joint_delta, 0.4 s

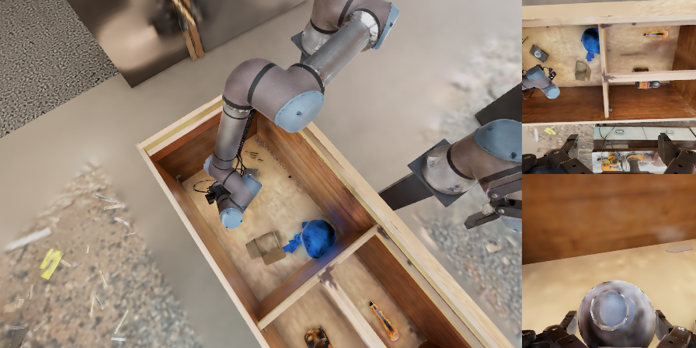R joints 106 -7 70 -133 -126 -56, 594 -161 29, -11 -64 -76, -99 17 0, 87. L joints 72 -126 113 -103 -82 -15, 375 368 810, 47 0 -89, 1 100 0, 88. Camera 624 210 1145, -18 -27 -94, -83 56 0

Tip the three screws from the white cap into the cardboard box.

R505428507615546544501
